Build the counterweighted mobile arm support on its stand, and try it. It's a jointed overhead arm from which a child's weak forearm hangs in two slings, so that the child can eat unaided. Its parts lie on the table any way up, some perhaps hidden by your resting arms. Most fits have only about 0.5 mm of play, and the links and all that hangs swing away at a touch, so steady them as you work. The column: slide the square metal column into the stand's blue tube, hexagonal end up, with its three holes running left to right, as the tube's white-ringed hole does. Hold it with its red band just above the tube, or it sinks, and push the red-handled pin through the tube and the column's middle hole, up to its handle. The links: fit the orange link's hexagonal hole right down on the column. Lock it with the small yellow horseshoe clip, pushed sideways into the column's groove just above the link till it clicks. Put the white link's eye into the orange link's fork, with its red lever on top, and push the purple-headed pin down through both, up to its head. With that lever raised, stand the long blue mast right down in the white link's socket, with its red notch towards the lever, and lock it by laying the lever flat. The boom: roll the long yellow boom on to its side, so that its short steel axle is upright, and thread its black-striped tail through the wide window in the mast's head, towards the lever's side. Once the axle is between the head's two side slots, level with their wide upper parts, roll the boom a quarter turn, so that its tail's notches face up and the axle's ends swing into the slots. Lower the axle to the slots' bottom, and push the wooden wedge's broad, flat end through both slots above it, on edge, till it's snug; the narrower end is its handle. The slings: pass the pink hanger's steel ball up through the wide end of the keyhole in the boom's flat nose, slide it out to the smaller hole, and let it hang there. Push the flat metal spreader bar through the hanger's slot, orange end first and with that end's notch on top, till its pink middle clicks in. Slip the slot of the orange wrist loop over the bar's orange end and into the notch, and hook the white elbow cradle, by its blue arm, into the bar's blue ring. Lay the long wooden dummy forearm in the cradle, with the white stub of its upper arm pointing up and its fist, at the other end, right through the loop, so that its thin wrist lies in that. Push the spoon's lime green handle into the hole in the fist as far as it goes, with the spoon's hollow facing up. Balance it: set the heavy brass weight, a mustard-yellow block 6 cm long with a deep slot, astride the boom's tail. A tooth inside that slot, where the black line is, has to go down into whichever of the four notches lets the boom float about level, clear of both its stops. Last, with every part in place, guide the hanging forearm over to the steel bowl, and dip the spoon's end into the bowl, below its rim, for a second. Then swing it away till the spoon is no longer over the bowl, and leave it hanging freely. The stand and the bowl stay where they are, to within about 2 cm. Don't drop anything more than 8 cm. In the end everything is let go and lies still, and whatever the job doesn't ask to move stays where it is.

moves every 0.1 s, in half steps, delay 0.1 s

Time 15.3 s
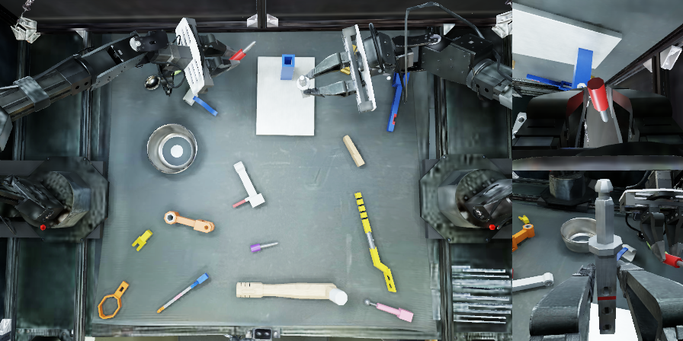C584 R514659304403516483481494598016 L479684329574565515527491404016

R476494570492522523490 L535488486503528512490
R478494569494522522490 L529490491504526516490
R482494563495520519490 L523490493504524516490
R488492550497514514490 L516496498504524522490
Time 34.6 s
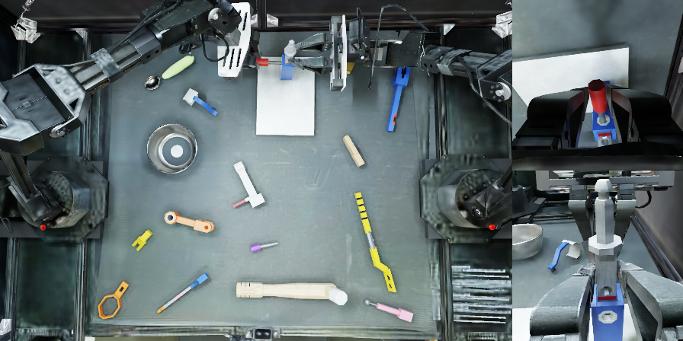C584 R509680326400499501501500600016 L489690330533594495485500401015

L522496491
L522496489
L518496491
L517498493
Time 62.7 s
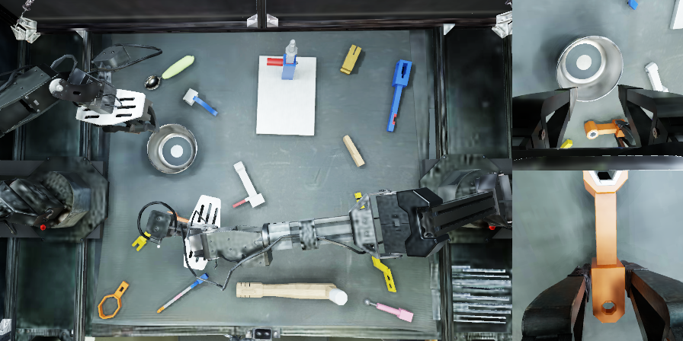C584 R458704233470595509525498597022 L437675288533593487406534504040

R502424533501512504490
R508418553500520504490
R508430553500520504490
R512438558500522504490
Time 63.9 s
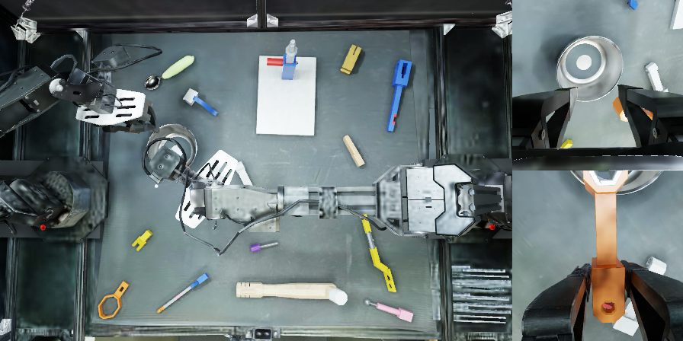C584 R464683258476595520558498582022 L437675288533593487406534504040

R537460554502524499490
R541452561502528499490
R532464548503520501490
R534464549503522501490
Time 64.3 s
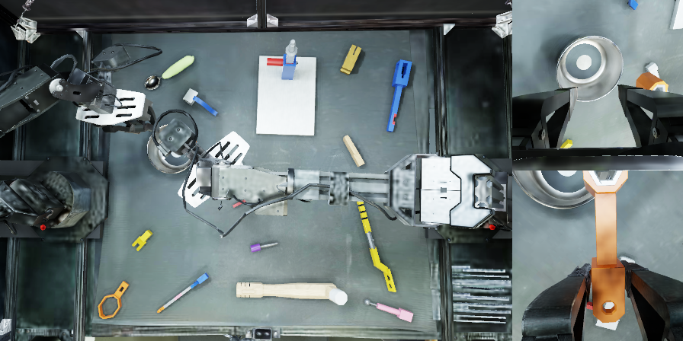C584 R469678267479595524569497572022 L437675288533593487406534504040

R540462551503524501490 L501500497
R546454557503528501490
R552454566503532501490 L504504488497506503500
R556456566503532501490 L508508476495510504500
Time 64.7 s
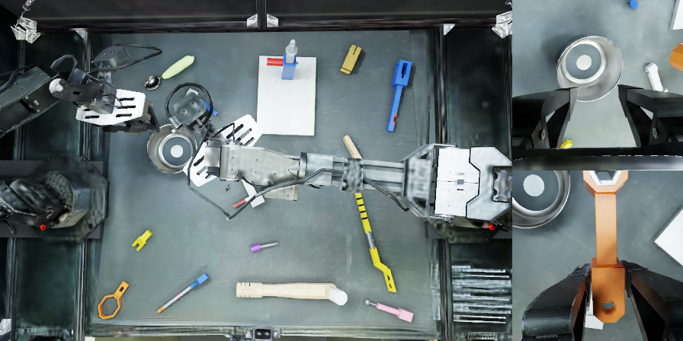C584 R474673276482594528579497561022 L437675288533593487406534504040

R557458561503530501490 L511510468493514505500
R558458559503530501490 L514514454490520508500
R561460556504532499490 L515518440487524511500
R560462554504532499490 L516518438487526511500
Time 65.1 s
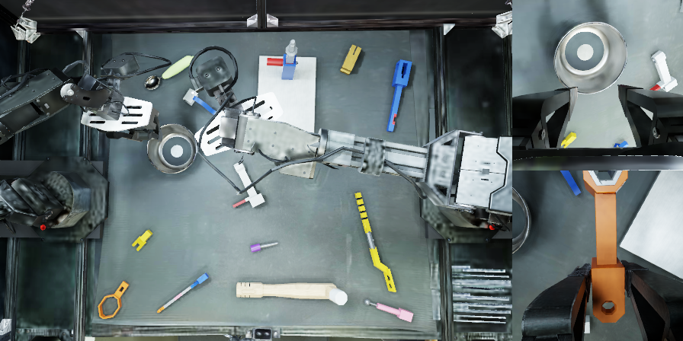C584 R482666287487594532589497545022 L438678283528594480405530509040

R562464553504532499490 L513518435487526511500
R566462551504532500490 L510518434486528514500
R564464548504530500490 L509516436488526513500
R565466545504530500490 L506514433488528513500
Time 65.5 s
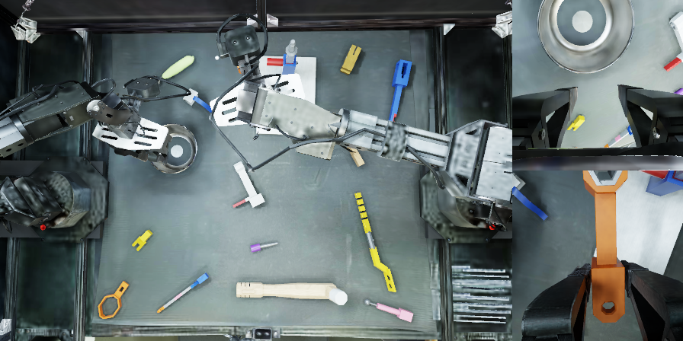C584 R490660296493593535596497526022 L440682271516594469405523521040

R570468546504532499490 L505512431488528513500
R566472541504530499490 L504510438488526513500
R560482537504526499490 L499510434489528515500
R555492530502524499490 L495512427488532518500
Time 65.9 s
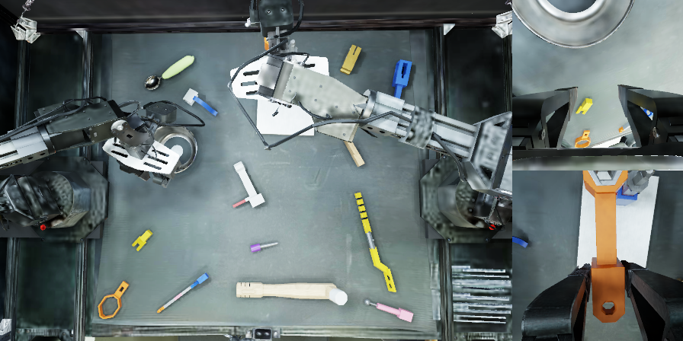C584 R500654304499593538600498508022 L439686260502592461408516534040

R540498519502516499490 L496506441490526513500
R527504509501508497490 L491506439491526514500
R516508502 L487508434491530516500
R511508500 L489506446493526514500
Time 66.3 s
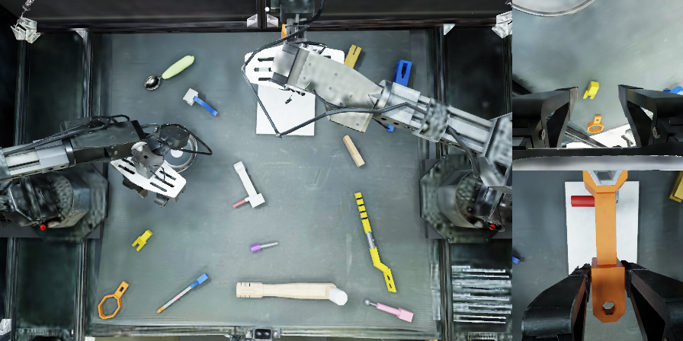C584 R504654307502593538600498500022 L437689249485589456413509548040

R509506501 L488510449494524513500
R509502501 L487514456494522513500
R507500502 L485516452494522513500
R507500502 L490510465495516509500
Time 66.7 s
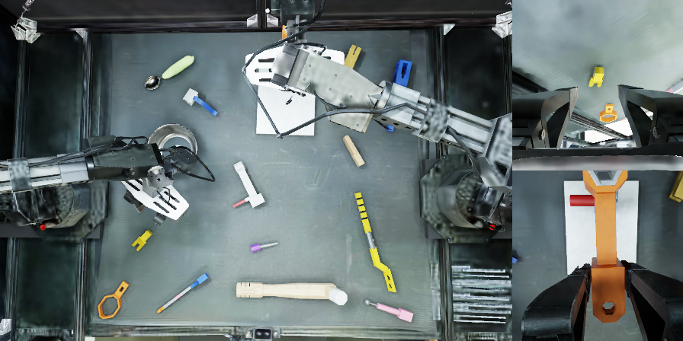C584 R505654307502593538600498500022 L434693240471585456419503559040

R507500502 L492510473496514506500
R507500502 L493512477498512505500
R507500502 L492512480498512505500
R506502500 L493512481498510505500
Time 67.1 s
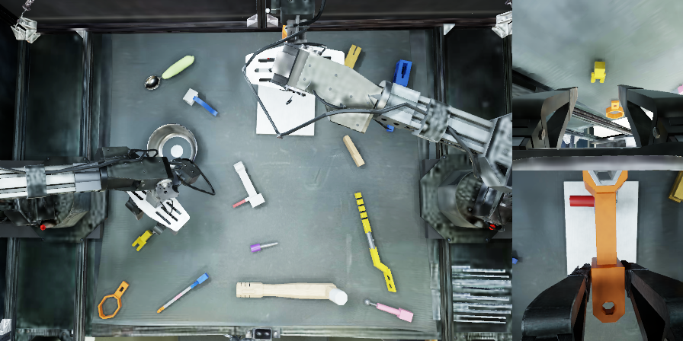C584 R505654307502592538600498500022 L432696235463582456424500564040

R506502500 L493510483497510503500
R504502499 L493510483497510503500
L494506485497508503500
L495504487499506503500
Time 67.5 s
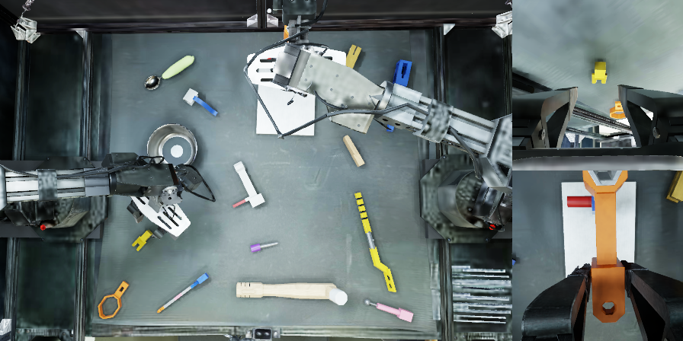C584 R505654307503592538600498499022 L431698233459581457426498568040

L495504487498506501500
L496502489
L494500491
L495498493
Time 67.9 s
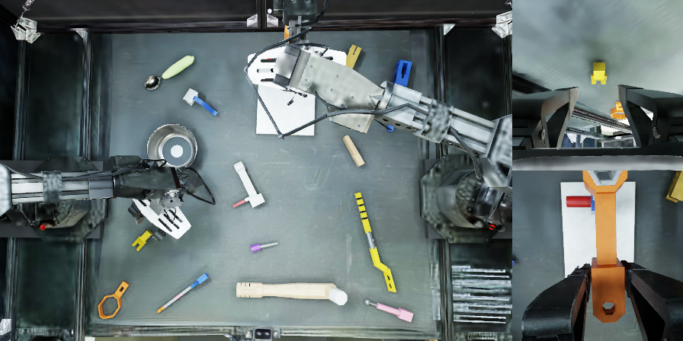C584 R506654307503592538600497499022 L430699232458580458427498569040

L495498493
L495498493
L496498495
L496498495
L496498495
L499498496
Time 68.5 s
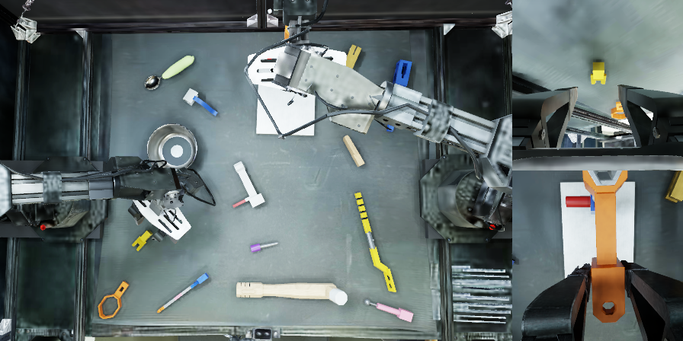C584 R506654307503592538600497499022 L430699232458580458428498569040

hold
hold
hold
R502508499 L493516494
R502518499 L490532491
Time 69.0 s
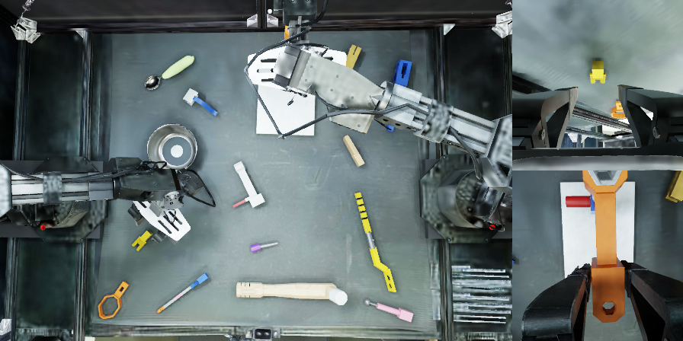C584 R506655307503592538600497499022 L430699231458580458428499570040

R502518499 L491536488
R502514499 L492532490
R502508499 L492528490
R502504499 L493524494
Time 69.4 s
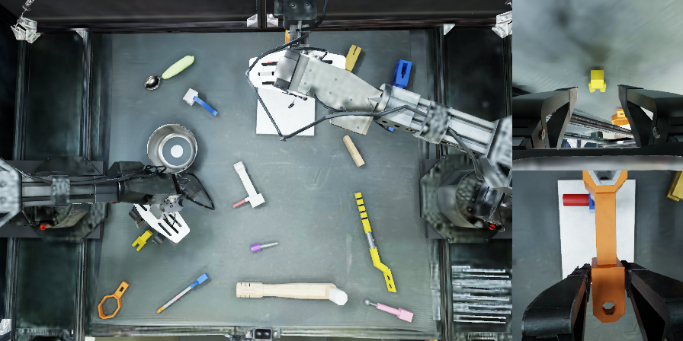C584 R506658307503592538600497499022 L429704230458580458428499570040

R502502499 L493520494
R500502500 L494516496
L494516496
L492516497
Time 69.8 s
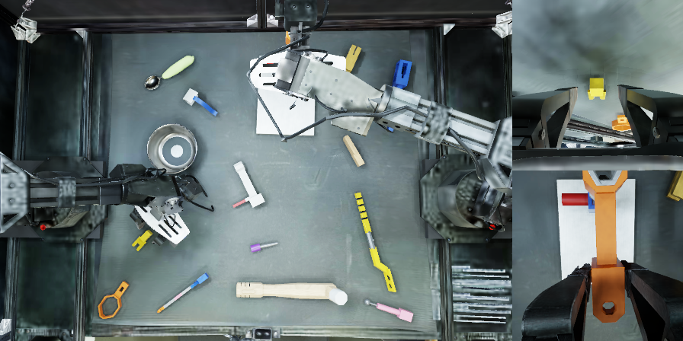C584 R507658307503592538600497499022 L428707229458580458428499570040

L492516497
L494510496
L497506497
L497504499
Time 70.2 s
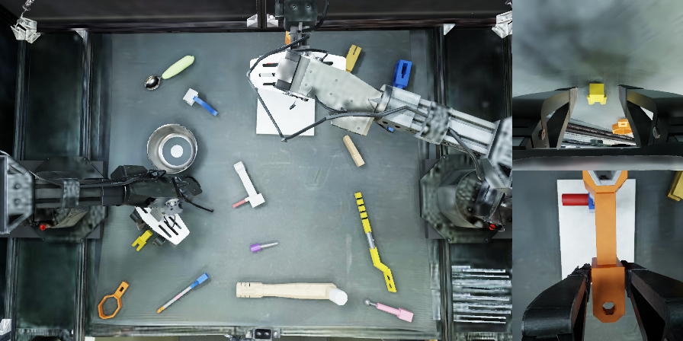C584 R506658307503592538600497499022 L428709228458580458428499570040

L498502501
L496502500
L496502500
L496502500
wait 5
R502506499 L500502500500500500460
R502514499 L501500502500500500460
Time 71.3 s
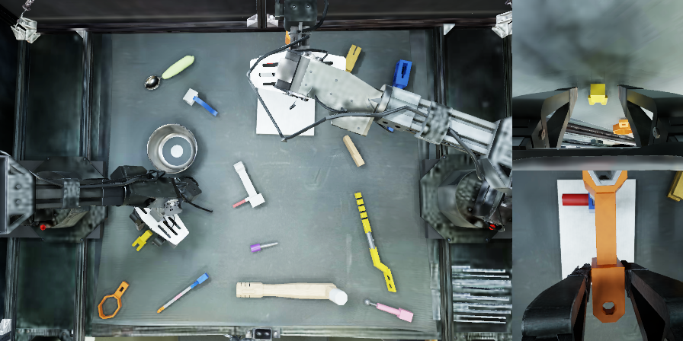C584 R506658307503592538600497499022 L427710228458580458428499570033

R501518497 L500500500500500500474
R501520497500502500490 L501500502500500500487
R501514497 L502500499500500500487
R499514498 L500500500500500500487
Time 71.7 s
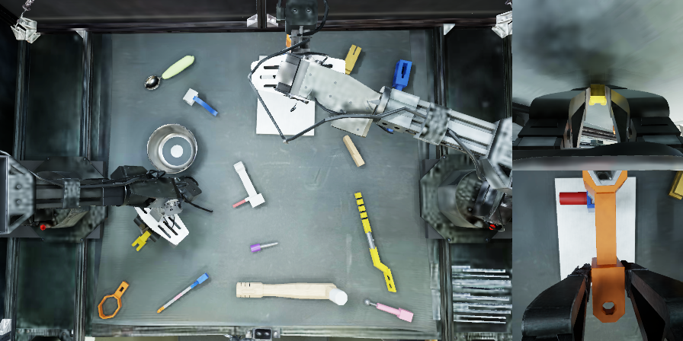C584 R507661307503592538600498498022 L427710228458580458428499570013

R499514498
R499516498
R499516498
R499516498
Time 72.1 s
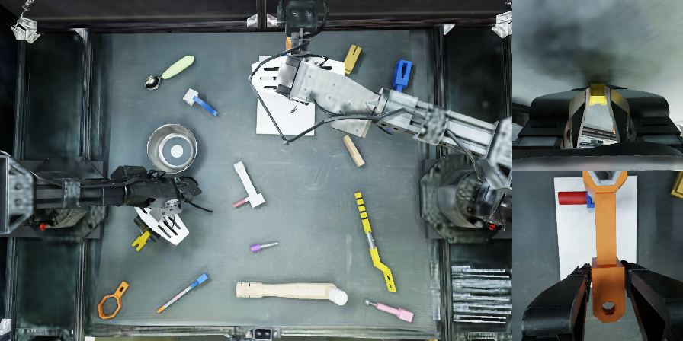C584 R507663307503592538600498498022 L427710228458580458428499570013

R500514500
R501510502
R501508502
R501508502
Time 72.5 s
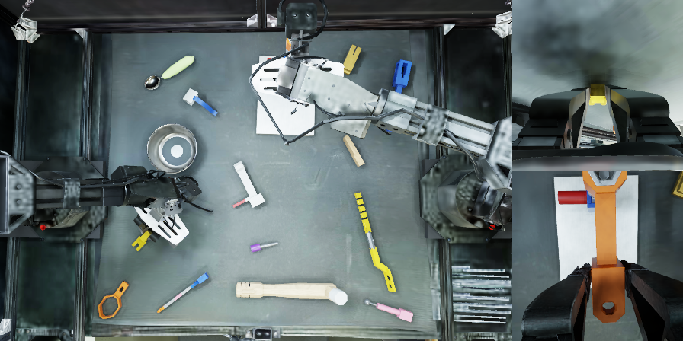C584 R507664307502592539600498498022 L427710228458580458428499570013

R498506501
R498506501
R500508500
R501506502
R501506502
R501506502
R498506501
R498506501
R498506501
R498506501
R501506502
R500508500
R500506500
R498506501 L500482500
R498506501 L501464502
R500504500 L505446502502498499490
R500506500 L510440503
R500508500 L523430510505488496490
